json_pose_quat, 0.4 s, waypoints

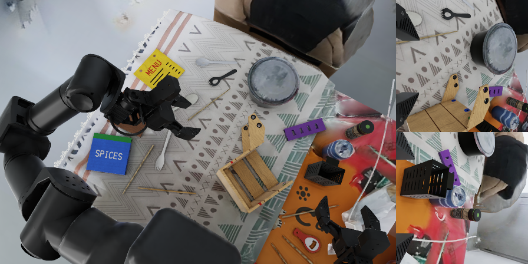R 370 -345 134, 77 22 -60, 27 -96 -1, 108. L 361 147 154, 39 -48 -79, -66 -74 13, 81. Camera 164 18 1035, 19 11 -98, 49 -87 0
{"right": {"position": [0.370, -0.345, 0.134], "rotation": [0.067, -0.885, -0.119, -0.445], "gripper": 0.108}, "left": {"position": [0.361, 0.147, 0.154], "rotation": [0.172, 0.891, -0.314, 0.278], "gripper": 0.081}}

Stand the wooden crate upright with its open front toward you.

{"left": {"position": [0.337, 0.052, 0.193], "rotation": [0.151, 0.915, -0.371, 0.045], "gripper": 0.057}}
